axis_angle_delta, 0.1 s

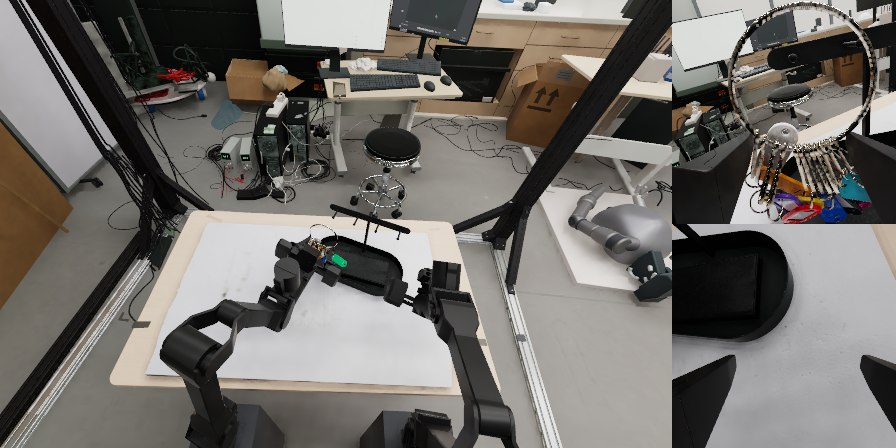R 305 -224 118, 56 11 -82, -23 -93 -28, 85. L 441 31 160, 93 -36 -8, -37 -90 -22, 61. Camera -66 -14 833, 66 0 -75, 4 -100 3

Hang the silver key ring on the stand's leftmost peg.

right position: 0.0 0.0 0.0; gripper: 8.6
left position: 3.2 -1.2 0.3; rotation: -0.56 -0.81 0.17 2.6; gripper: 2.1
